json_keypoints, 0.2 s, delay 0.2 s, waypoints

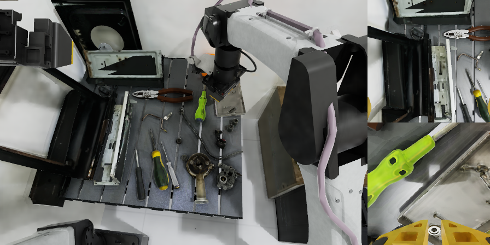R 414 -37 53, 1 1 -100, 80 -60 0, 9. L 281 281 322, 48 2 -88, 2 -100 -1, 94. Camera 55 2 558, 46 10 -88, 11 -99 -6
{"right": {"points": [412.6, -37.6, 173.1, 402.4, -28.2, 53.1, 425.2, -45.5, 53.2]}, "left": {"points": [223.2, 279.4, 427.0, 282.2, 224.4, 321.4, 279.4, 338.3, 322.1]}}

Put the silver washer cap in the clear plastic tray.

{"right": {"points": [428.5, -45.7, 171.4, 424.5, -36.0, 51.3, 443.6, -51.1, 51.9]}, "left": {"points": [223.2, 279.4, 427.1, 282.2, 224.4, 321.6, 279.5, 338.3, 322.2]}}
